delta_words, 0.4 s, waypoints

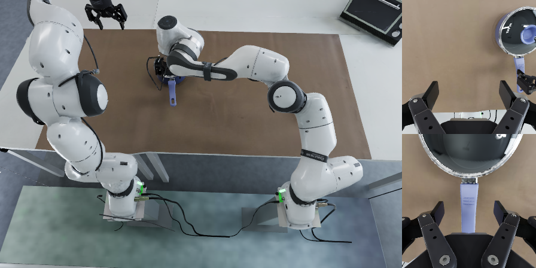R -151 947 740, -9 99 9, 99 8 12, 79. L -376 733 826, 3 100 -3, 100 -3 -5, 88. Camera 1077, -1 91 42, 100 1 0

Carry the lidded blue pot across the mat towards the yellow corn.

R left 7 down 73 away 5 ccw 1 tipleft 1 open 1
